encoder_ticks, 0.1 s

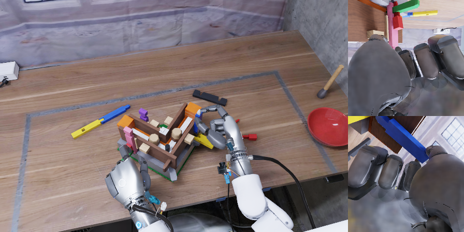R joints -84 -15 -17 -117 -14 -1 -29, 492 -91 194, 71 69 -12, -69 72 5, 19, tips -29 -143 246, -29 -173 249, -8 -135 151, 11 -139 143, 32 -146 135. L joints 86 16 41 -127 68 54 28, 421 120 158, 77 -18 -61, 54 70 47, 25, tips -21 150 239, -20 182 240, 0 141 147, 18 144 139, 35 150 128. Camera 48 86 883, 55 -12 -83, -21 -98 0
1090,1874,1853,713,1891,2035,1719,19,-29,-143,246,-29,-173,249,-8,-135,151,11,-139,143,32,-146,135,3027,2232,2520,600,2820,2662,2362,25,-21,150,239,-20,182,240,0,141,147,18,144,139,35,150,128

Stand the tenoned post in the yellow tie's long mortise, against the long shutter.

1096,1876,1850,731,1891,2045,1715,0,-30,-143,246,-29,-173,249,-8,-135,151,11,-139,143,32,-146,135,3027,2232,2520,600,2820,2662,2362,25,-21,150,239,-20,183,240,0,141,147,18,145,138,35,150,128
